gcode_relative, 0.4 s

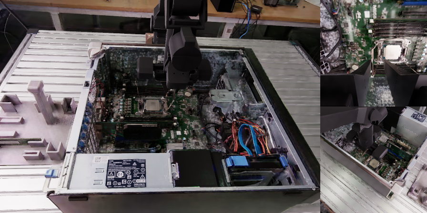R 336 24 96, 0 1 -100, 4 -100 -1, 24. Camera 780 -41 511, -67 6 -74, 0 100 8

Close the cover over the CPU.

G91 G1 X1.5 Y-34.8 Z-8.2 A0.0 B0.0 C0.0 S24.6
